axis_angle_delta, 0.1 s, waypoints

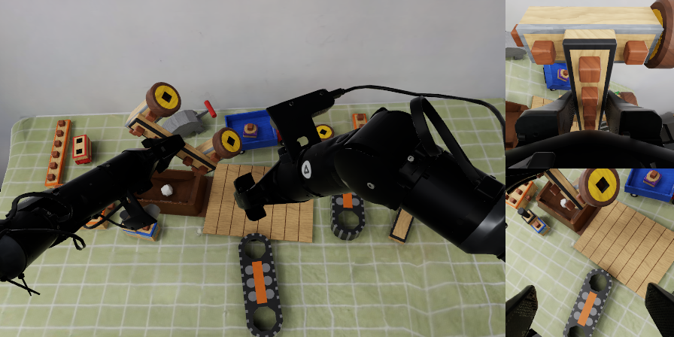R 270 -1 266, 34 43 -83, 53 -82 -21, 89. L 377 164 214, 76 -55 -35, -15 -68 72, 31. Camera 13 -3 711, 54 5 -84, 1 -100 -5

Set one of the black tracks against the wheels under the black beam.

right position: -1.4 1.8 -6.0; rotation: -0.39 0.70 -0.60 10.4; gripper: 8.9
left position: -0.4 -1.4 1.2; rotation: -0.02 -0.60 -0.80 4.4; gripper: 1.8
